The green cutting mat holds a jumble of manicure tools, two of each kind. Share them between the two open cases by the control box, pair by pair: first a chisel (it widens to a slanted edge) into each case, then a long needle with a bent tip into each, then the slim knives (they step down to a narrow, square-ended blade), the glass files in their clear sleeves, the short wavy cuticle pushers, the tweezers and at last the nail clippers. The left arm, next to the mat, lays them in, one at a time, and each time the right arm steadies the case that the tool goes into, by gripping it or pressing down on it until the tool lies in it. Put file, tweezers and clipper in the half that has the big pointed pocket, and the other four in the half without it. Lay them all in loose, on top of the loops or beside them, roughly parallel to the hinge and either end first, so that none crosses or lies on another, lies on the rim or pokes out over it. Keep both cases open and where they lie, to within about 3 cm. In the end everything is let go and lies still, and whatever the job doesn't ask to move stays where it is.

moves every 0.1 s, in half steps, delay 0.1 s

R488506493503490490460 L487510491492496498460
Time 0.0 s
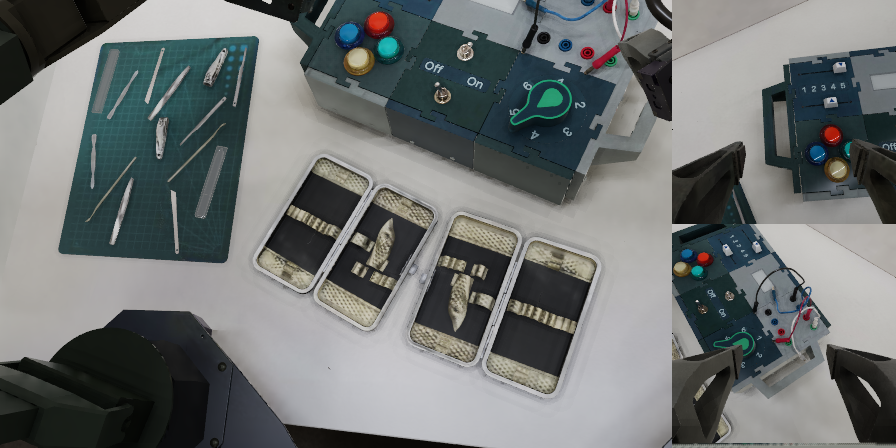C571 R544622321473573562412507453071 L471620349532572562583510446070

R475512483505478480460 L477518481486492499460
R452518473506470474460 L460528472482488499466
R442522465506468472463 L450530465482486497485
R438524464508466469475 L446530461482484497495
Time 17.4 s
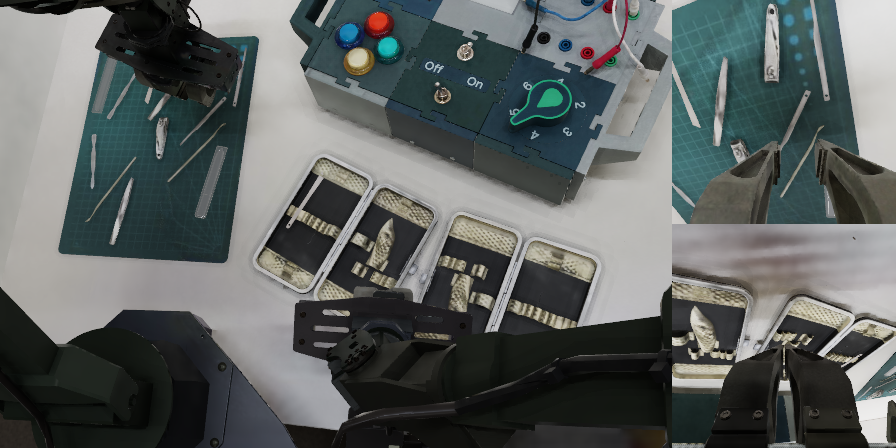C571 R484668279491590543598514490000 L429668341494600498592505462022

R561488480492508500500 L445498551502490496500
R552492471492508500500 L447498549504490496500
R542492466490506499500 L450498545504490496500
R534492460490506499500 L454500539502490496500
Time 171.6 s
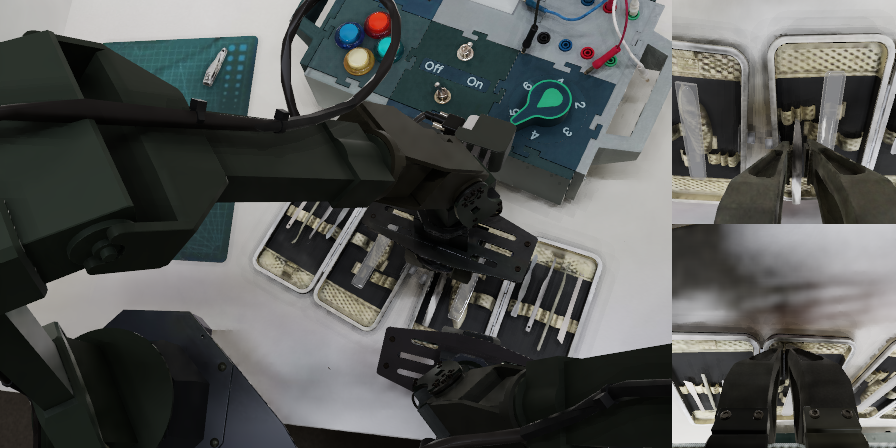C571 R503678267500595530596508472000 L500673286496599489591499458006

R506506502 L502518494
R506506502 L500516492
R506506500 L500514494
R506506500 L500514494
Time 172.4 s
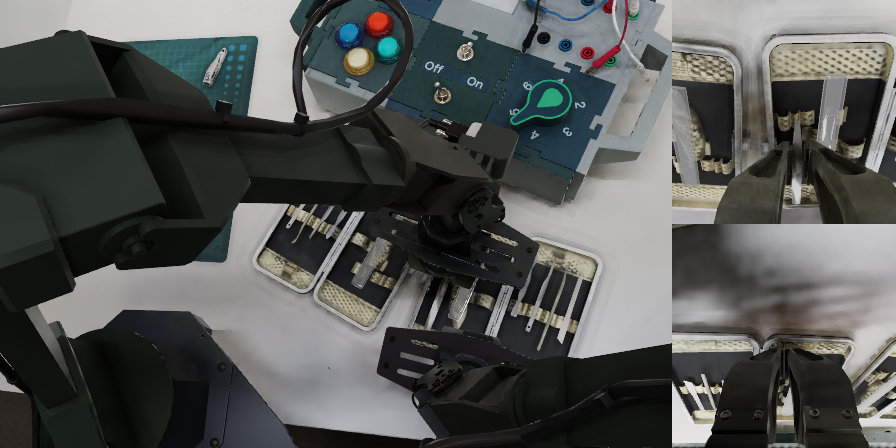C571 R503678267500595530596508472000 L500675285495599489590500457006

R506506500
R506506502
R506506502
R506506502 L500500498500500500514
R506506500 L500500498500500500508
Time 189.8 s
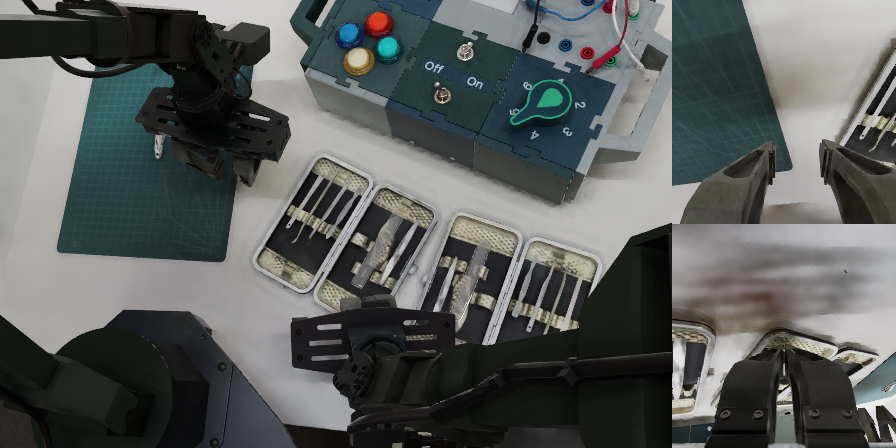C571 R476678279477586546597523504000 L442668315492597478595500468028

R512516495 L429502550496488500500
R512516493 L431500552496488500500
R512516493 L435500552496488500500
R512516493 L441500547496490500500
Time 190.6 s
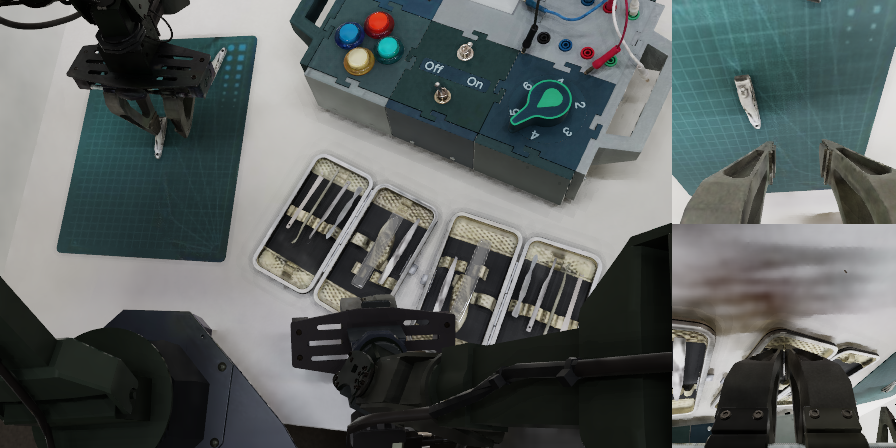C571 R476678279477586546597523504000 L422669331495596472598499480028

R512516495 L471506526498492500500
R512516493 L475504519498492500500
R512518495 L477506517498492500500
R512516493 L481506517498492500500
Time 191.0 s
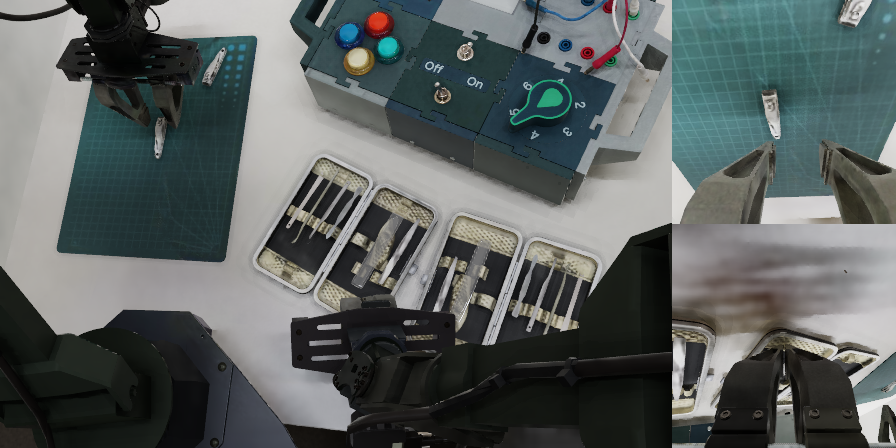C571 R476678279477586546597523504000 L419670334496595470599499484028

R512518495 L481506515498492500500
R512518495 L485504511500494500500
R512518495 L485504511500494500500
R512516493 L487508511500492502500
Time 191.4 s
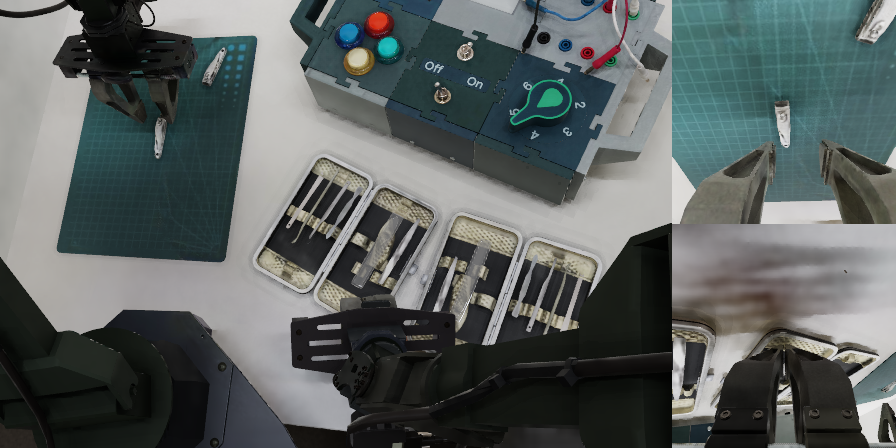C571 R476678279477586546597523504000 L417671336497595469599499486028

R512516493 L487506511500492502500
R512516495 L486506509500494500500
R512518495 L486508507
R512516495 L488504505
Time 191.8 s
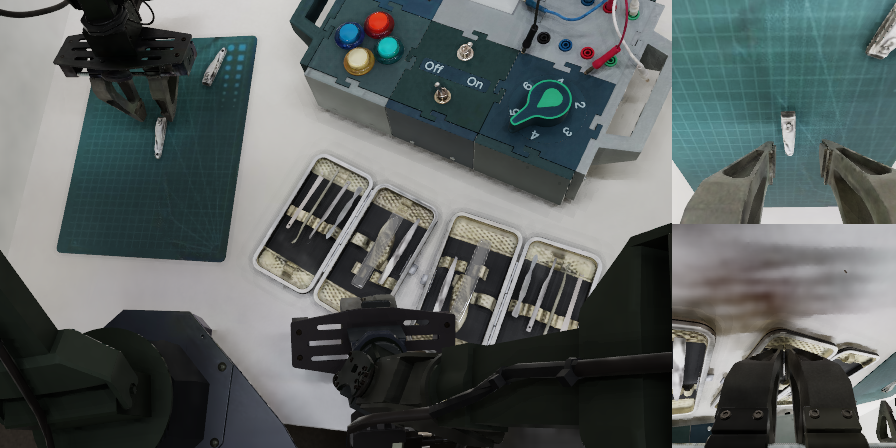C571 R476678279477586546597523504000 L416672338497595469599499488028

R512516493 L492502502
R512516493 L492498504
R512518495 L492498502
R512518495 L492498502
R512518493 L492498502
R512516493 L494498502
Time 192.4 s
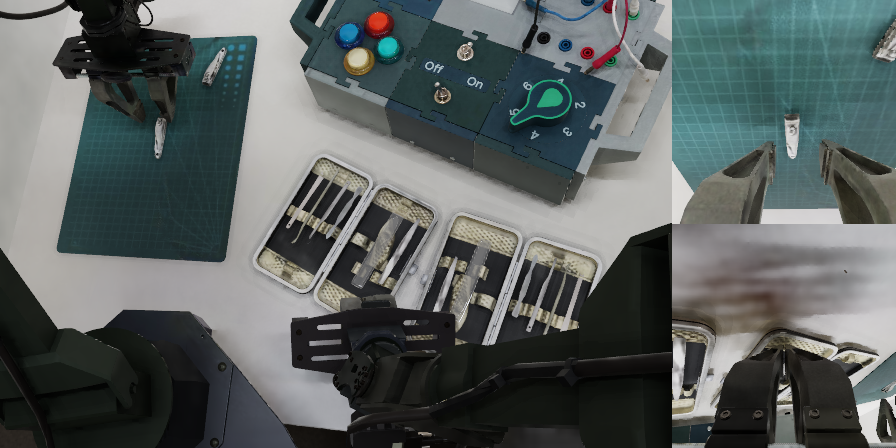C571 R476678279477586546597523504000 L415673338497595469599499489028

R512516493
R512518495
R512516495
R512518493
R512518493 L500506500500498500500
R512518493 L500512498500496500500
R512516493 L500514498
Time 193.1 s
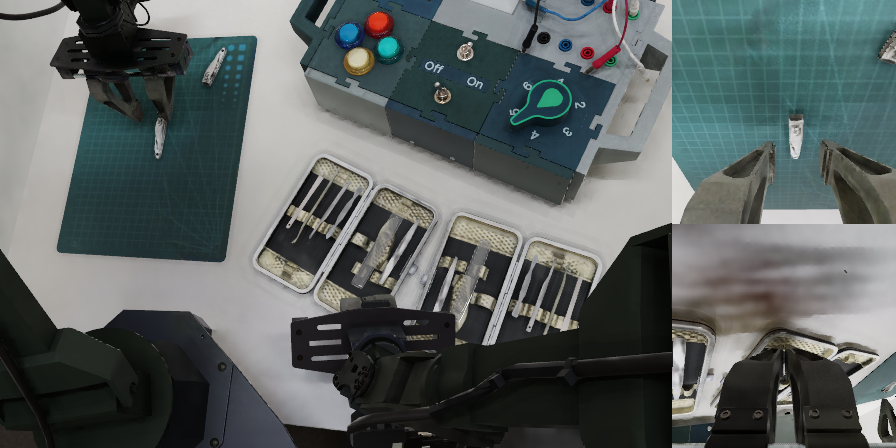C571 R476678279477586546597523504000 L415673338498595469600499490028

R512516495 L500516496
R512518495 L502516494500496502500
R512518495 L502516492
R512518493 L501516486
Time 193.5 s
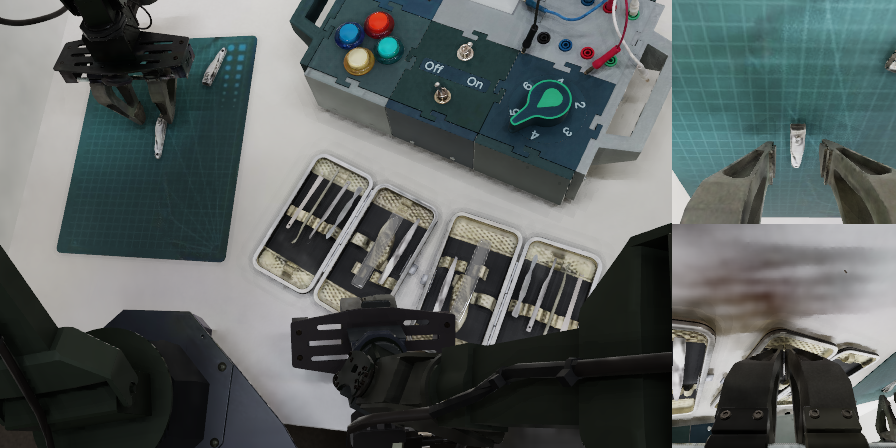C571 R476678279477586546597523504000 L414675338498595470600500492028

R512516493 L503518482
R512516493 L503518480
R512518495 L503518480
R512518495 L503520480
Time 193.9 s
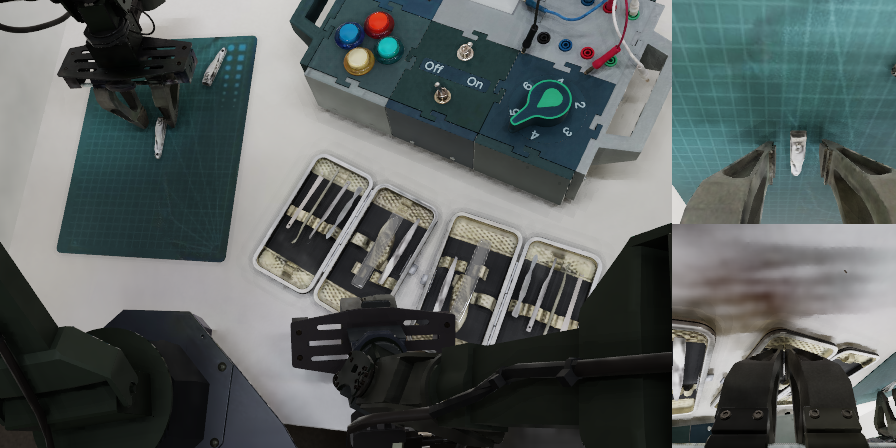C571 R476678279477586546597523504000 L414678337498595470600500492028

R512516493 L503518480
R512516493 L503518480
R512518493 L500500500500500500500
R512518495
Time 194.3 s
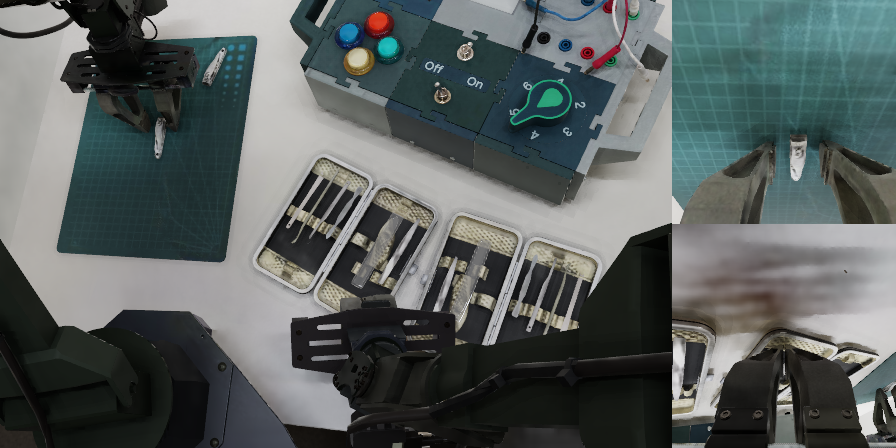C571 R476678279477586546597523504000 L414679337498596470600500492028

R512518495 L500500496
R512516493
R512516493 L500500496500500500472
R512516493 L502500496500500500472
R512518495 L500500496498500500485
R512518493 L502500496498500500491
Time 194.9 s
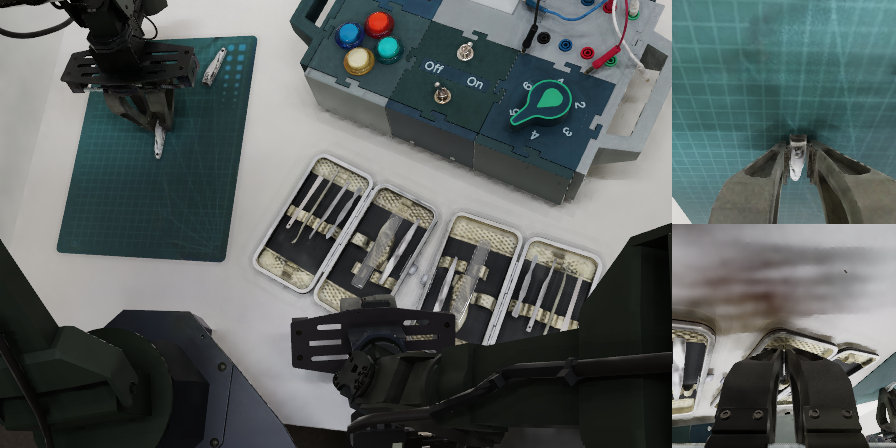C571 R476678279477586546597523504000 L415679337498596471600500493010

R512518495 L502500498500500500491
R512516493 L500500498500500500491
R512516495 L500480498500500500505
R512518495 L500460498
R512518495 L500440498
R512518493 L500432498
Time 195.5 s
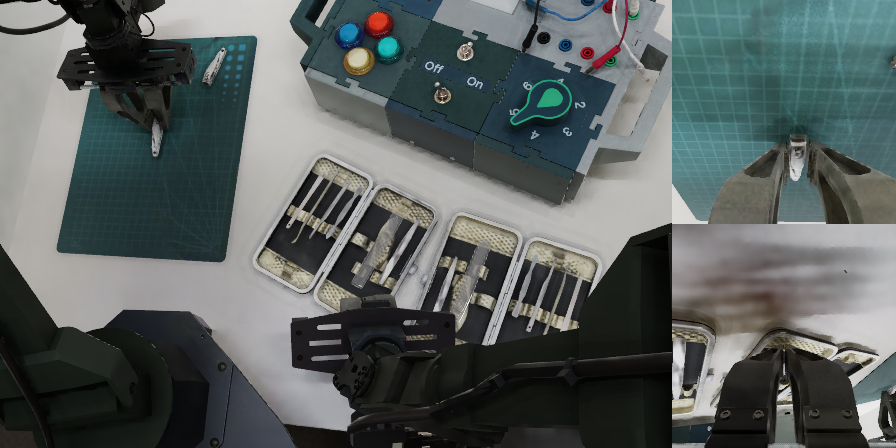C571 R476678279477586546597523504000 L415675337498595470600500493010

R512516493 L502454498
R512516493 L500476500
R512518495 L500490498
R512516495 L500492500
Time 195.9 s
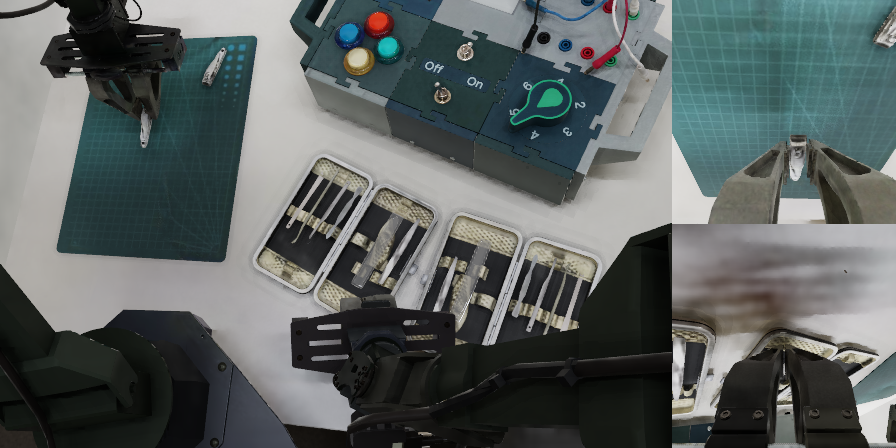C571 R476678279477586546597523504000 L415669337498595470600500493010

R512518493 L500492500
R512518493 L500492500
R512516493 L502494500
R512516495
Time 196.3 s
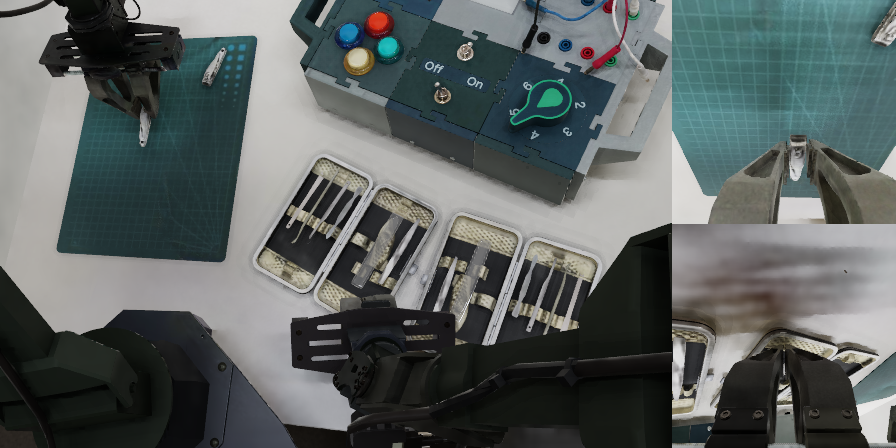C571 R476678279477586546597523504000 L415668337498596470600500493010

R512518495
R512518493
R512518493
R512516493 L511500485500506500500
R512516493 L522500473498510500500
R512518495 L538500458500512502500
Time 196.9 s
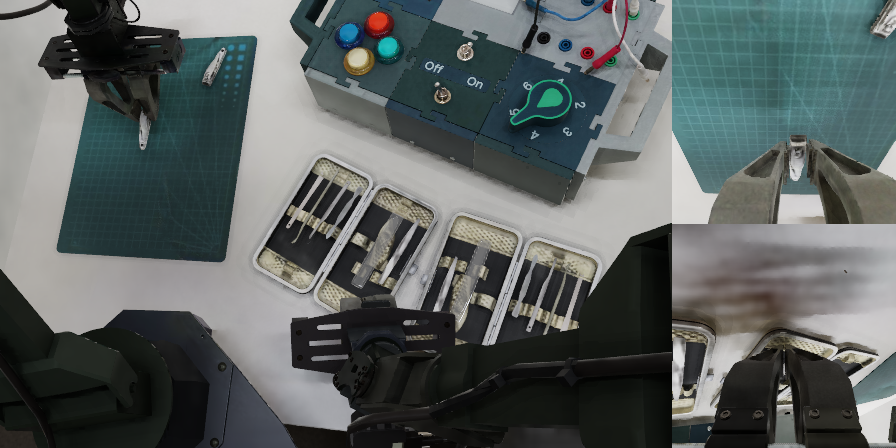C571 R476678279477586546597523504000 L415668335498595470600500492010

R512516495 L549502451500514502500
R512516493 L555502447500514502500
R512518493 L553502445500512502500
R512518493 L553502443500512500500
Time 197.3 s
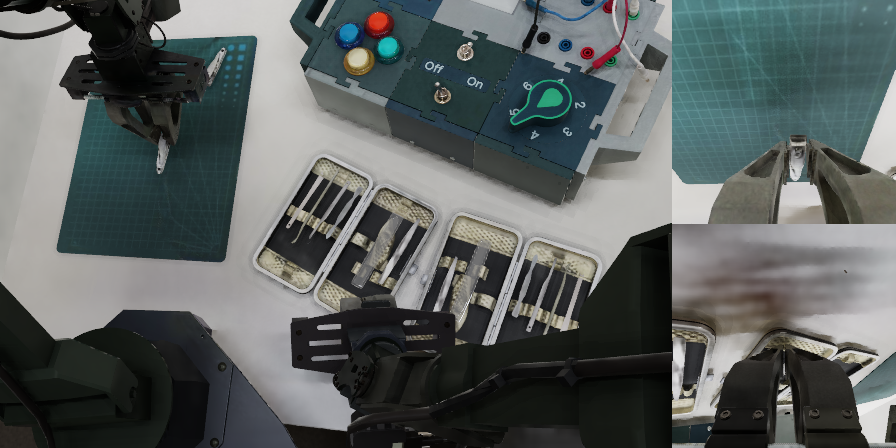C571 R476678279477586546597523504000 L423668326495595470599500484010

R512516495 L555504443500512500500
R512516493 L557504445498512500500
R512518495 L559504445498512502500
R512518493 L559504445498512502500
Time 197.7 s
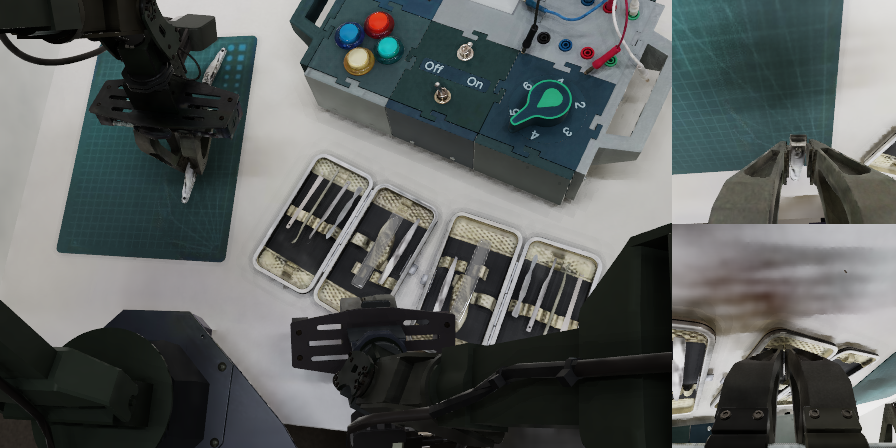C571 R476678279477586546597523504000 L432668316493595470597500477010

R512516495 L559504445498512502500
R512516493 L559504447498512500500
R512516493 L561504446498510500500
R512518493 L563506448498510502500
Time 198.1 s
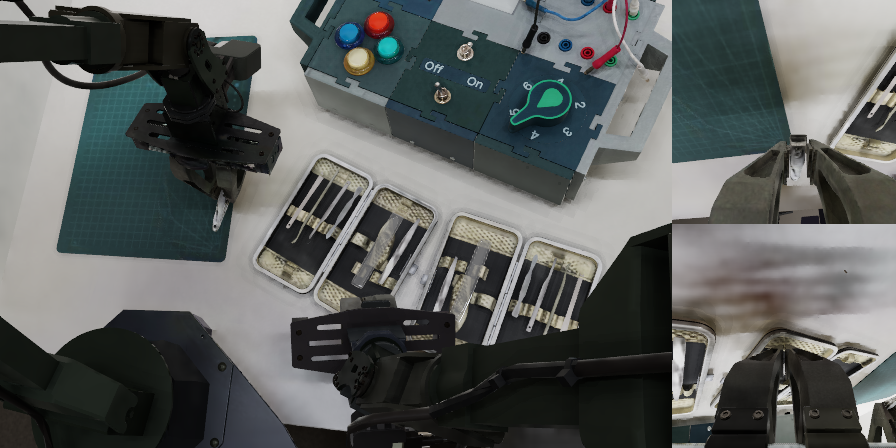C571 R476678279477586546597523504000 L442667307491595471595500470010

R514518495 L563506450498512502500
R514518495 L565506450496512502500
R512518493 L565506452496512502500
R512518493 L562506458496512502500
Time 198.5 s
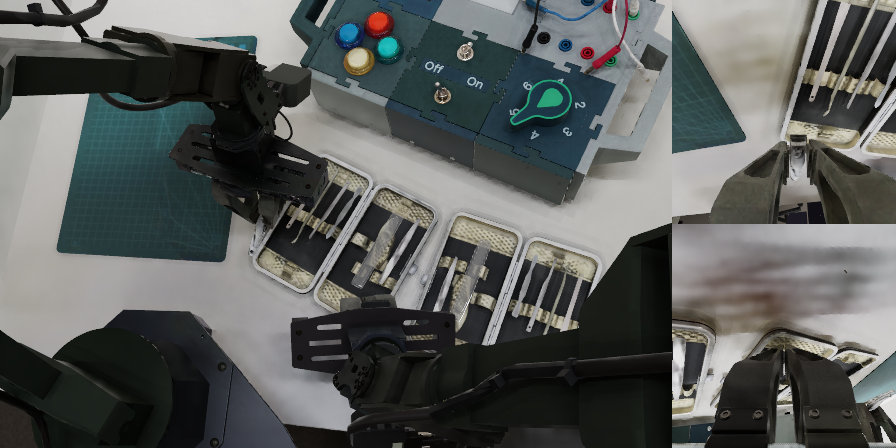C571 R476678279477586546597524504000 L455667299488595471593500463010

R512516493 L558506463496512502500
R512516495 L552512467496512502500
R514518495 L553514475498510502500
R514518495 L535514484498506502500
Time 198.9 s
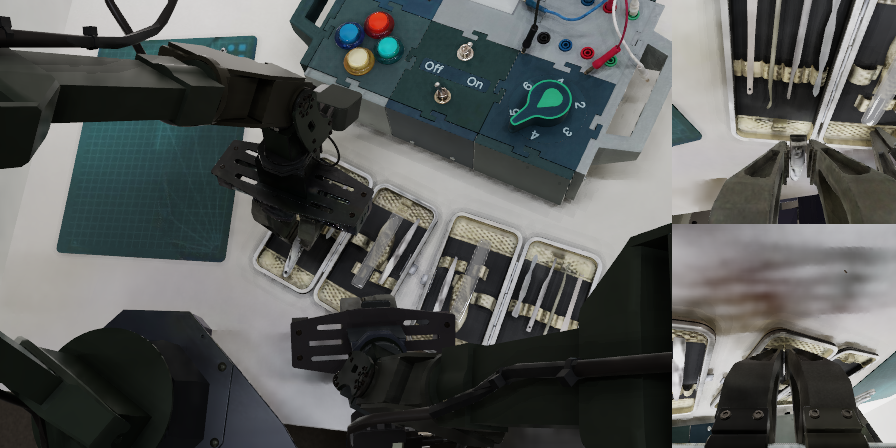C571 R476678279477586546597524504000 L464668293486595471590500456010

R510516493 L529518490496506502500
R512516493 L530520492496508502500
R512516493 L526518493498506502500
R512516493 L524520493498508502500
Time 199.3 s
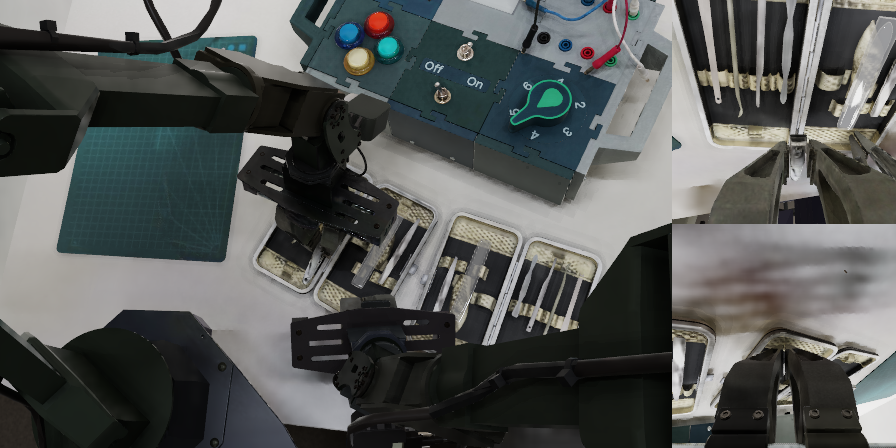C571 R476678279477586546597524504000 L468669292485594471588500453010

R512516495 L520522495498506502500
R514518495 L520522495498508502500
R514518495 L514518495498506502500
R510516493 L512518495498506502500
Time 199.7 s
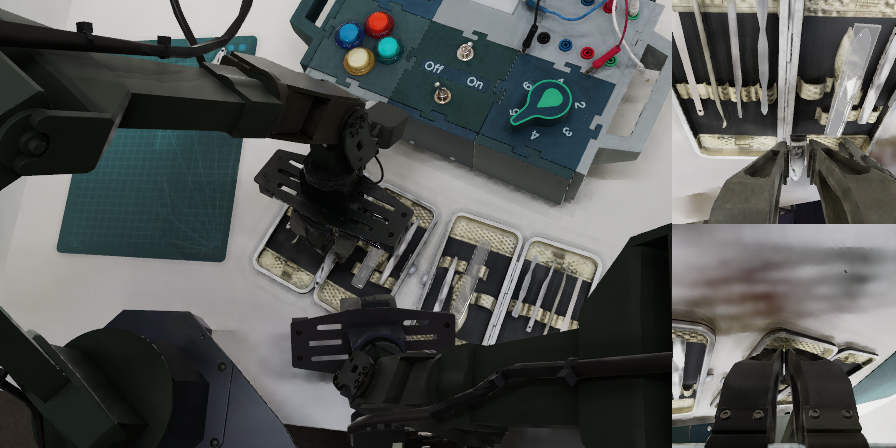C571 R476678279477586546597524504000 L471671291484594471586500450010

R512516493 L512520497498506502500
R512516493 L512520499498506502500
R512516495 L510520497498506502500
R514518495 L508520498
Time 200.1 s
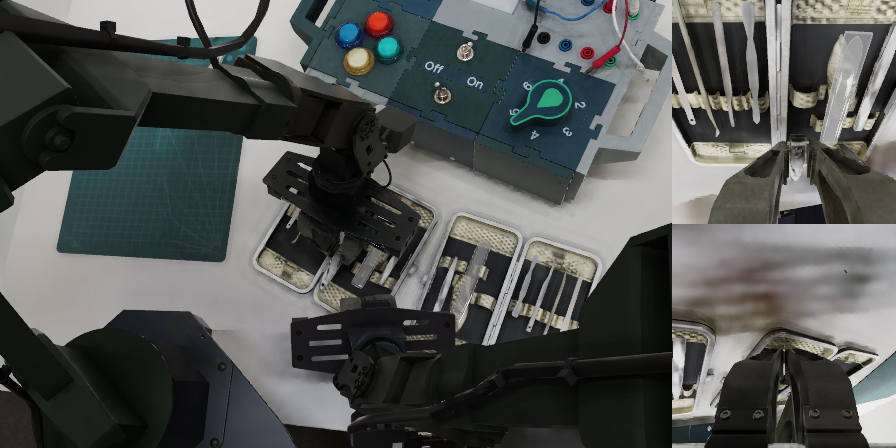C571 R476678279477586546597524504000 L472673291483594471585500448010

R512516495 L506516500
R510516493 L504512498
R512518493 L506510498
R512518493 L504510498
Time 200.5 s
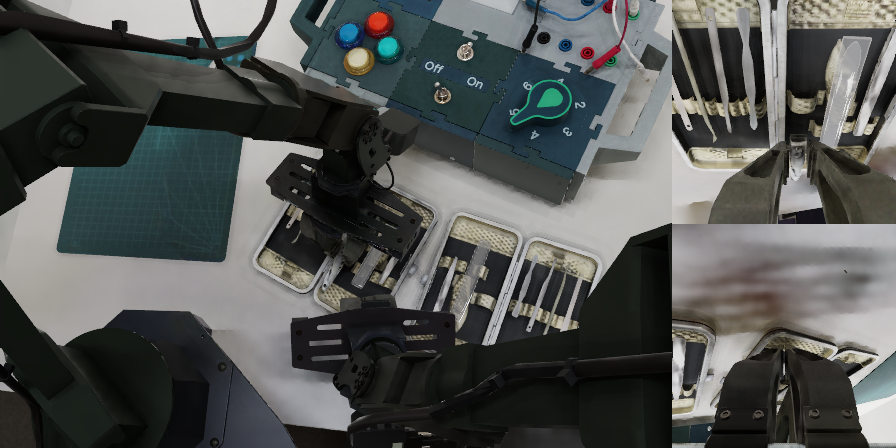C571 R476678279477586546597524504000 L472674291483594471585500448010

R512516495 L506510498
R512516493 L504508498
R512516493 L502506498
R512516493 L500502500
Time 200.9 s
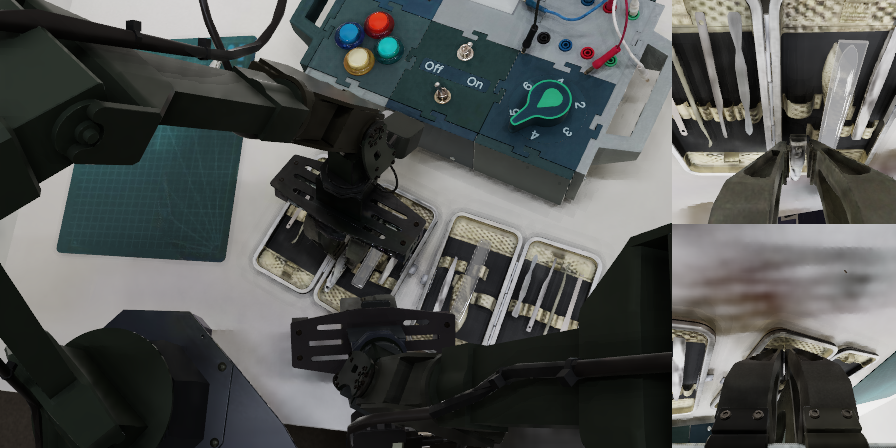C571 R476678279477586546597524504000 L473675291482594471585500447010

R514518495
R512516495
R512516495 L500500502500500500514
R510516493 L500500502500500500508
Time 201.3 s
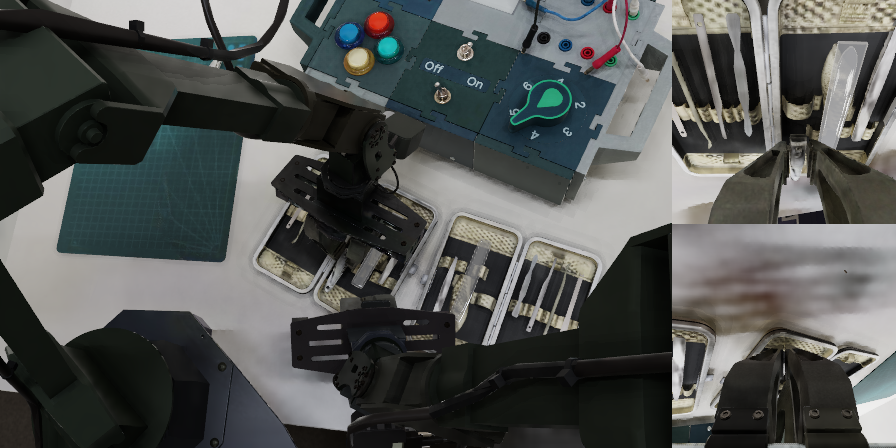C571 R476678279477586546597524504000 L473675291482594471584500446014

R512518493
R512516493
R512516495
R514518495
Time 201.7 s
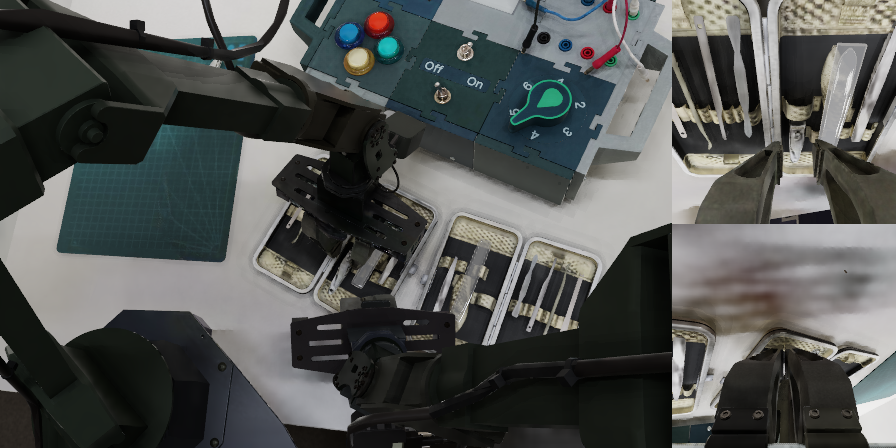C571 R476678279477586546597524504000 L473675291482594471584500446019

R514518495
R514518493 L490486503502498500500
R512516493 L482470503504498498500
R512516493 L459462512506496498510
R512516495 L439464520508496498510
R514518495 L426476528508494498507
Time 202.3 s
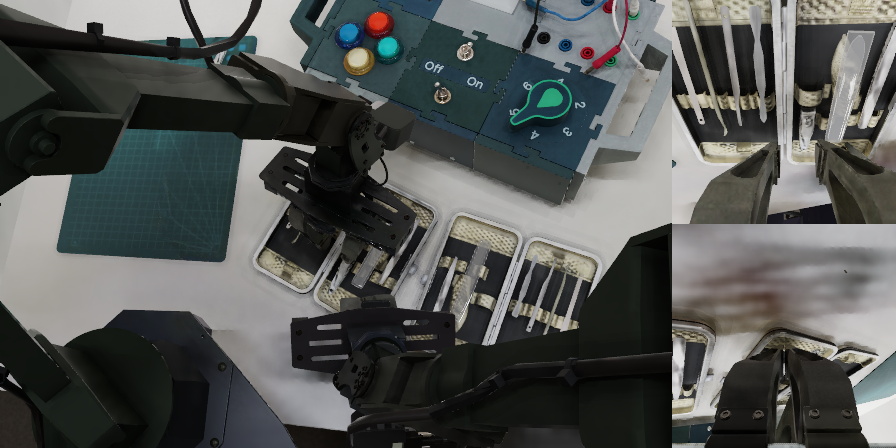C571 R476678279477586546597524504000 L469671292483595473584500447024

R512516493 L424484534508494498500
R514518493 L428490542508494498500
R512516493 L433494546508494496500
R512516495 L437498552508496496500
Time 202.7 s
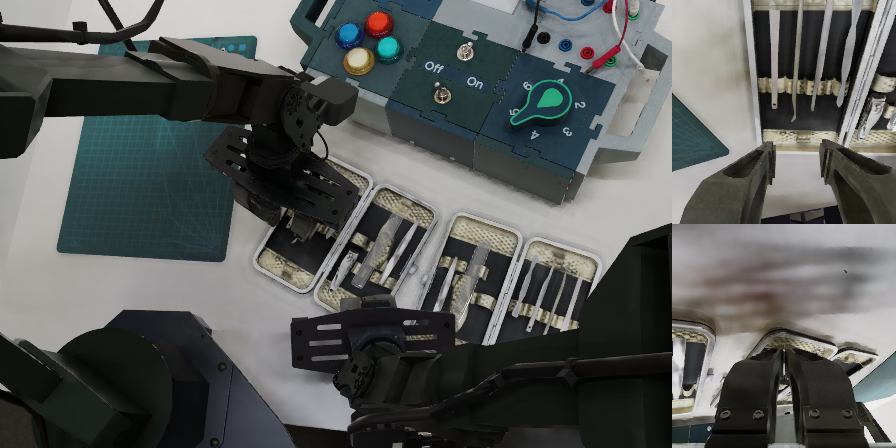C571 R476678279477586546597524504000 L457668299485596477586501449028

R512516495 L439498554506494498500
R506502498 L448498563508494498500
R504488500 L454498569508496496500
R504470498 L458500571508496496500
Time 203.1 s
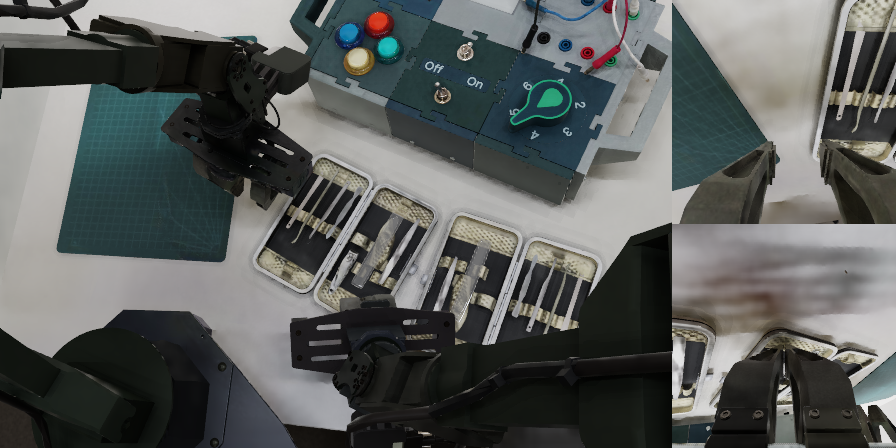C571 R476678279478587545597522505000 L446668311488597481587501450028

R502454498 L460502572508494498500
R506444504496504500500 L462502576508494498500
R514448507494510498500 L466500578508494498500
R539458510492514498500 L469498580508494496500
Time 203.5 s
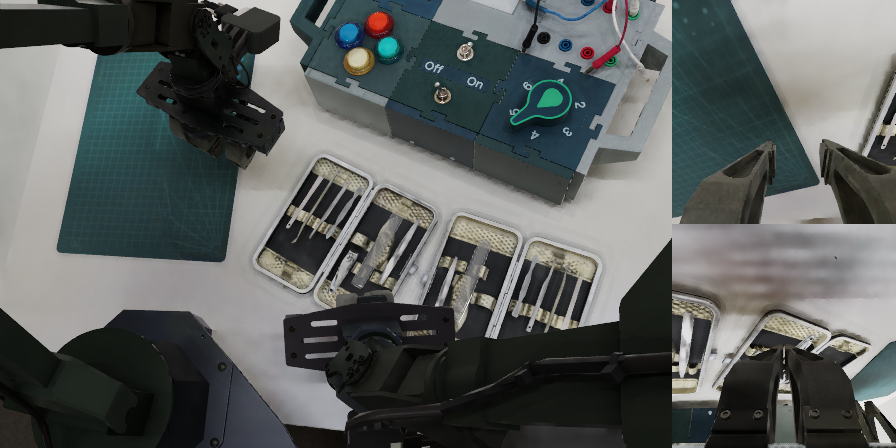C571 R477670279480588543598520503000 L440668323490598485588501453028

R559468515490514497500 L471500580508496496500
R572480502490514495500 L473500580508494496500
R578490490490514495500 L477498581508494496500
R569496472492512494500 L478498575508494496500
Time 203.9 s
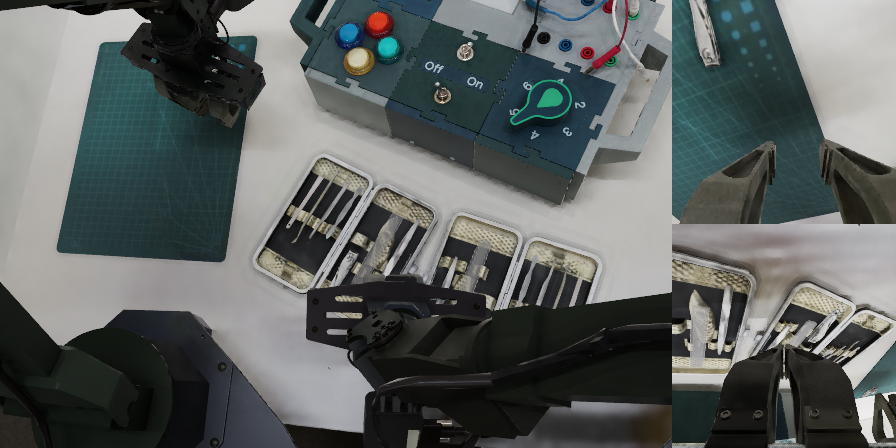C571 R487667280486591540598518493000 L436668337493599488589501454028

R560498462492512494500 L482498571508494496500
R550498457492512494500 L484498567508494496500
R541498454492510494500 L486500563508494496500
R528498468494506496500 L488498541506494498500
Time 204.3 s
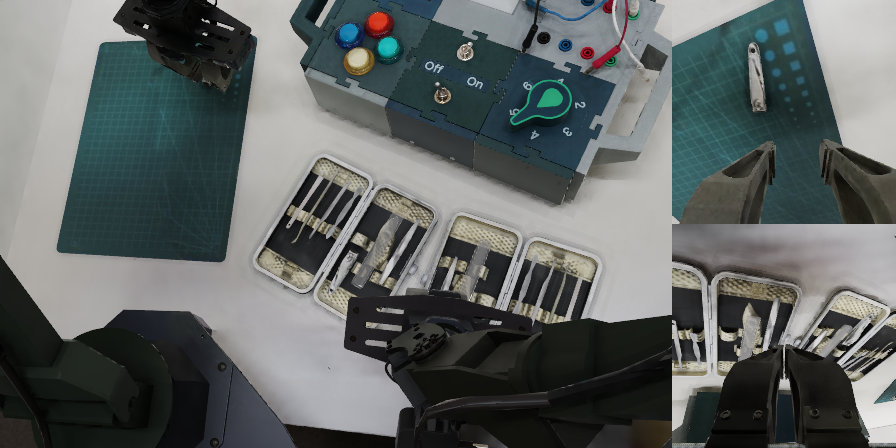C571 R495666275491592537598515486000 L434669347495599491590500456028

R526500470494508496500 L490500537506494498500
R526502470494510494500 L492502539508496498500
R521502475494506494500 L492500533508496498500
R519504475494506496500 L492500529508496498500
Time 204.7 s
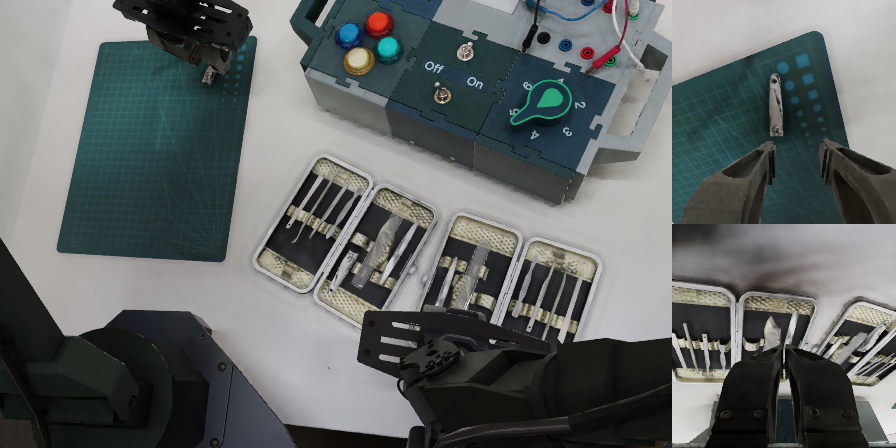C571 R499666271495594534597512479000 L433670352496600493590500457028

R519506479496506496500 L492502529508496496500
R517506477496506494500 L492502529508496496500
R511502483496504496500 L491498523506496498500
R513506485496504496500 L493500518506496498500
